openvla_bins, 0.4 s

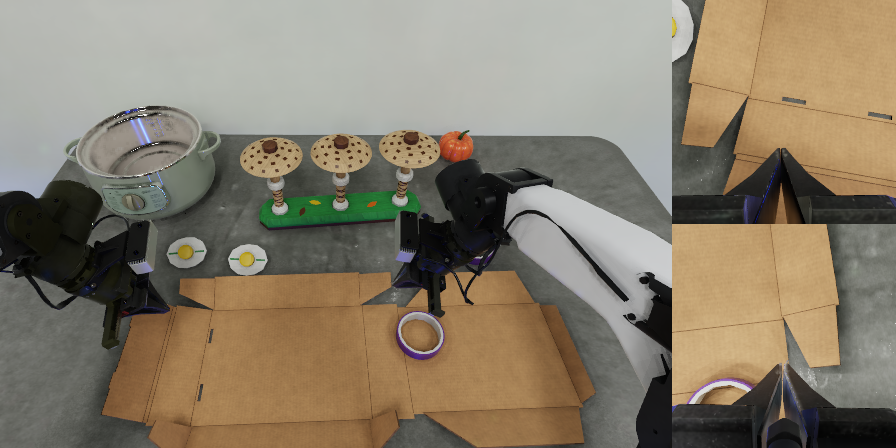R 101 93 601, -49 52 70, 11 -76 64, 0. L -259 125 564, 39 52 76, 22 74 -63, 0. Camera 605, 0 -65 -76

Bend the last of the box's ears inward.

133 111 147 129 126 127 0 114 89 168 126 130 147 0
